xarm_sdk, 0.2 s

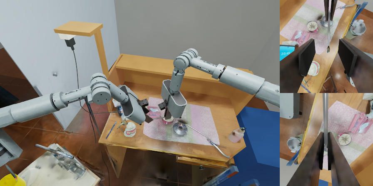R 704 -142 205, 0 0 -100, 97 26 0, 5. L 680 -38 240, 16 -55 -82, -96 -29 1, 44. Base. Camera 301 0 757, 72 0 -69, 0 -100 0
right.set_servo_cartesian([703.6, -142.2, 205.3, 179.9, -0.1, 104.9])
right.set_gripper_position(53)
left.set_servo_cartesian([680.0, -38.3, 240.3, 179.5, -34.8, -72.9])
left.set_gripper_position(423)
base.move(0.0, 0.0, 0.0)

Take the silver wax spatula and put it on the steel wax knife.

right.set_servo_cartesian([701.4, -128.1, 247.5, 180.2, 0.0, 105.9])
right.set_gripper_position(0)
left.set_servo_cartesian([683.4, -55.4, 265.7, 180.1, -35.0, -74.3])
left.set_gripper_position(422)
base.move(-0.1, 0.0, 0.0)
